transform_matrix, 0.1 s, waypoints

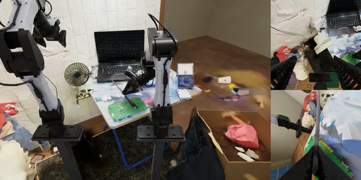R 225 -58 72, -26 81 -53, 65 -26 -71, 11. L 275 270 317, 47 0 -88, 0 -100 0, 94. Camera -518 -122 625, 81 1 -59, 1 -100 0
right matrix: 0.711 0.653 -0.261 0.225 0.532 -0.256 0.808 -0.058 0.461 -0.713 -0.529 0.072; gripper: 0.011
left matrix: 0.882 -0.001 0.471 0.275 -0.002 -1.000 0.003 0.270 0.471 -0.003 -0.882 0.317; gripper: 0.094

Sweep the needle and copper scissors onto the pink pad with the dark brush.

right matrix: 0.665 0.695 -0.273 0.255 0.586 -0.258 0.768 -0.123 0.463 -0.671 -0.579 0.062; gripper: 0.000
left matrix: 0.882 -0.001 0.472 0.275 -0.002 -1.000 0.003 0.270 0.472 -0.003 -0.882 0.317
